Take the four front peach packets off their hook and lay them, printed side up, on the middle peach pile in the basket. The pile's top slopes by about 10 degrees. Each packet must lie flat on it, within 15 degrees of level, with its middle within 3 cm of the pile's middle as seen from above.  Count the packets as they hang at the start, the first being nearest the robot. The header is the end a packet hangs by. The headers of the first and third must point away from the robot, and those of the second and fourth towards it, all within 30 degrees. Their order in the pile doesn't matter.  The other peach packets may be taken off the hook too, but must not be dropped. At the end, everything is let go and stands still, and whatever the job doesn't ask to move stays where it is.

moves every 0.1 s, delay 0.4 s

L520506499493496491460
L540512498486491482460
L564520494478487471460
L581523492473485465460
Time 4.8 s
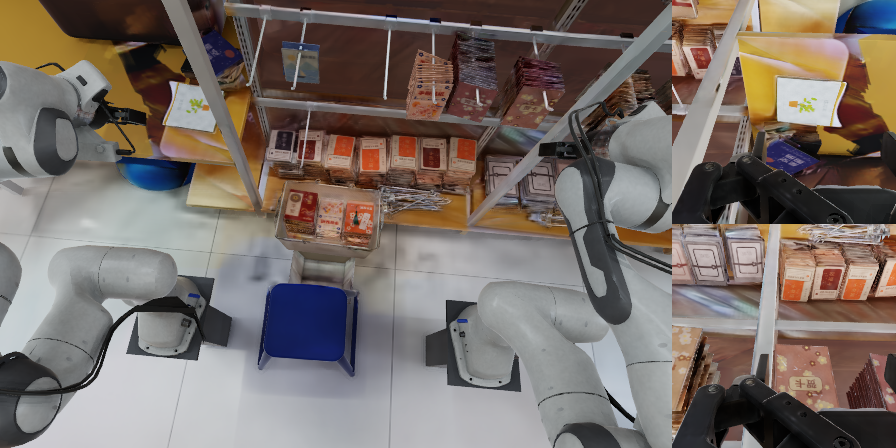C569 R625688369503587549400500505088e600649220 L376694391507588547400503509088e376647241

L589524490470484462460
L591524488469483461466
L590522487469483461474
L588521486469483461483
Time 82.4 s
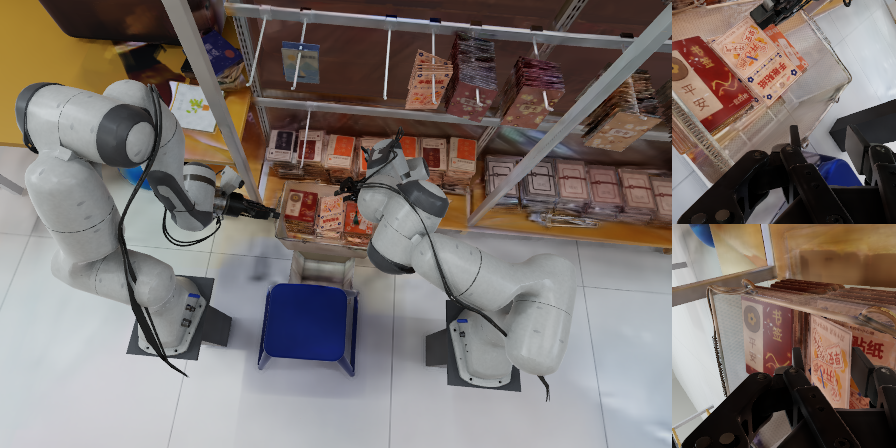C569 R503824405422562500561577480041e537695325 L453787371584555503545434439041e396636346

hold
hold
R505493500
R511487500500502500500
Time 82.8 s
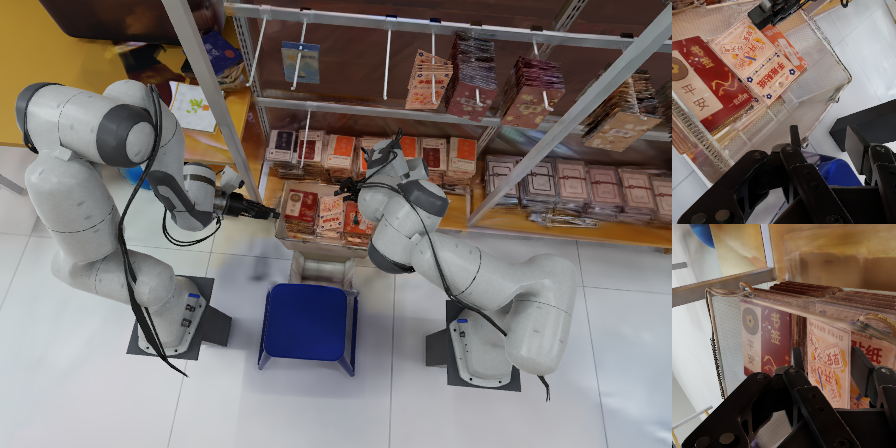C569 R503825405422562500561577481041e537696325 L453787371584555503545434439041e396636346

R515471499
R519456497500502501500
R519434488499502502500
R518418477497502502500
R516416450497499501500
R515419427498496500500
R511441431497496500500
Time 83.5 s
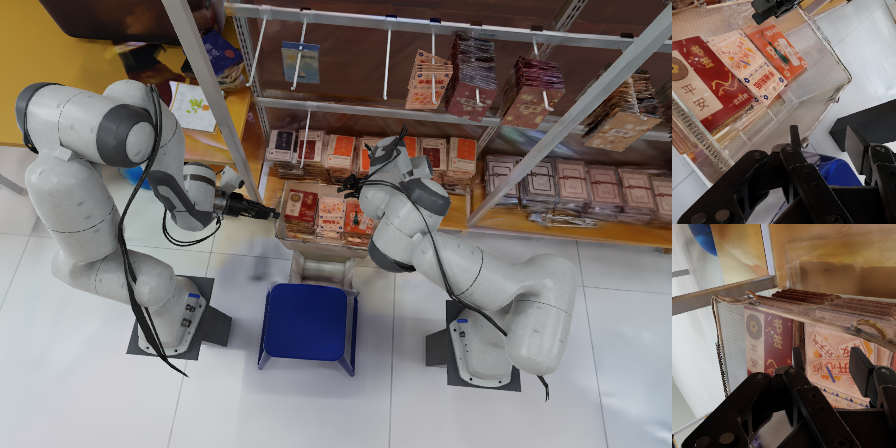C569 R507820408422562503561577481041e538692325 L453787371584555503545434439041e396636346

R508463445497497501500
R507480464497499501500
R509490479
R509493486
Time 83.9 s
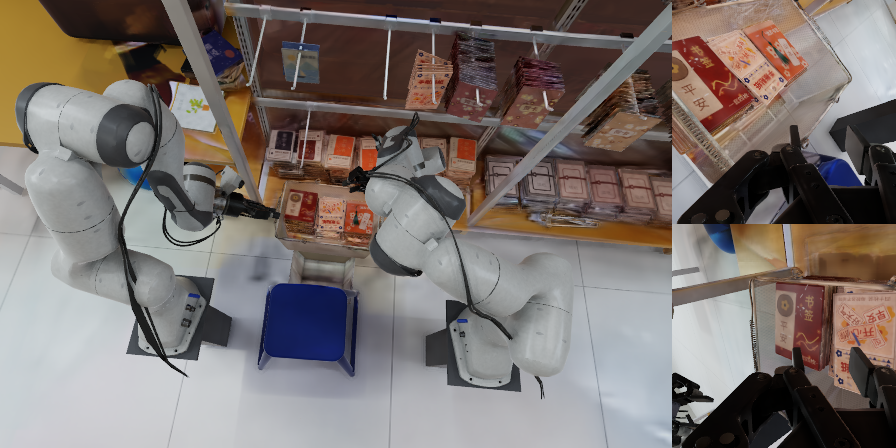C569 R510800402422563503561577482041e538676318 L453787371584555503545434439041e396636346

R506493488
R503492490
R501493493
R499495495
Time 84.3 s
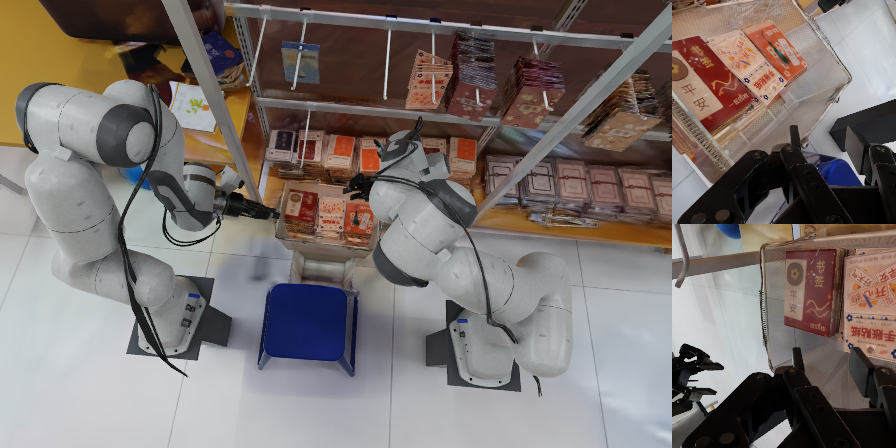C569 R510795393422562502561577482041e539667311 L453787371584555503545434439041e396636346

R499498497
hold
hold
hold
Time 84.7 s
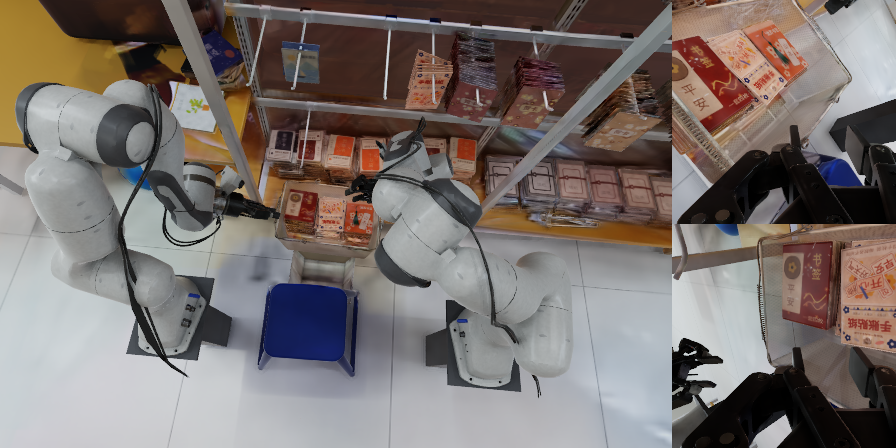C569 R512793391422562501561577481041e540665311 L453787371584555503545434439041e396636346

R500501501
R500501501
R500501501
R500502501
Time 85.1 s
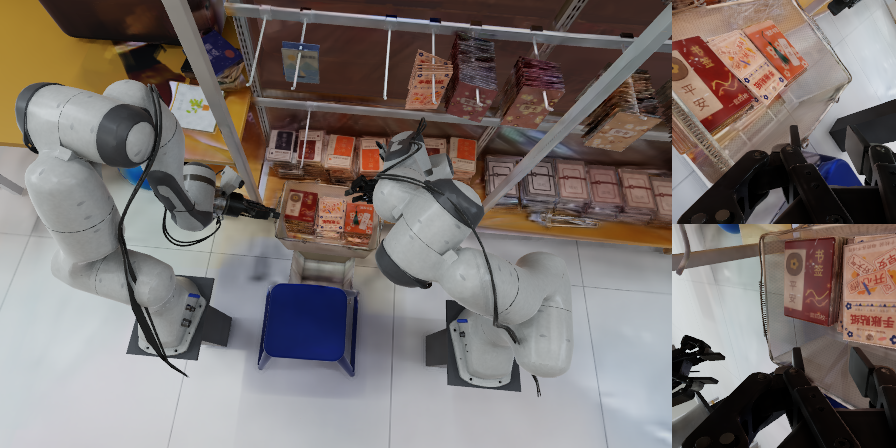C569 R512793390422562501561577481041e540664310 L453787371584555503545434439041e396636346

R500502501
R500502501
R501502502
R501502502
R501502502
R500502501
hold
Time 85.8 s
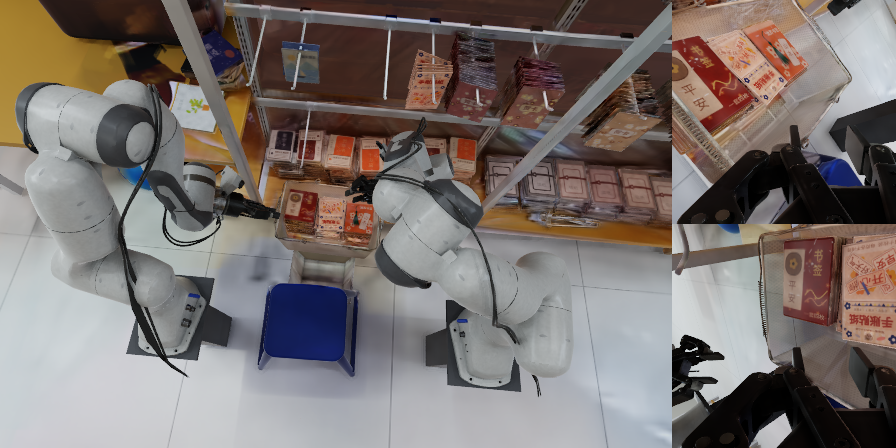C569 R512793390422562500561577481041e540665310 L453787371584555503545434439041e396636346

done
